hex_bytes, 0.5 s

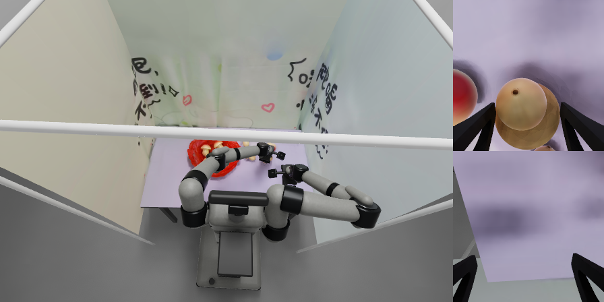R 327 1075 440, 1 100 1, 6 -1 100, 88. L 265 1179 641, 22 97 8, -37 16 -92, 61. Camera 1230, 0 86 51, 100 0 0

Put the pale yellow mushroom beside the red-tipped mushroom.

80080080080080080002983F7BA4AC8018007FC4D7
